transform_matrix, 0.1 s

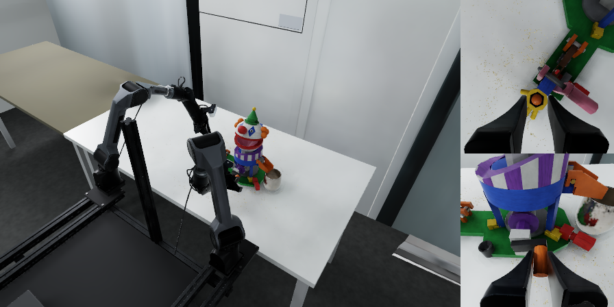R 304 -110 56, 86 -9 -50, -11 -99 -1, 15. L 449 155 91, 20 -37 -91, -87 -50 1, 25. Camera -458 -636 948, 63 45 -63, 59 -81 1
right matrix: 0.498 -0.109 0.860 0.304 -0.063 -0.994 -0.090 -0.110 0.865 -0.010 -0.502 0.056; gripper: 0.015
left matrix: 0.455 -0.868 0.198 0.449 -0.786 -0.496 -0.369 0.155 0.418 0.012 -0.908 0.091; gripper: 0.025

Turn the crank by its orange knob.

right matrix: 0.490 -0.102 0.866 0.305 -0.059 -0.995 -0.084 -0.107 0.870 -0.010 -0.494 0.064; gripper: 0.000
left matrix: 0.455 -0.868 0.197 0.449 -0.786 -0.496 -0.369 0.155 0.418 0.013 -0.908 0.091
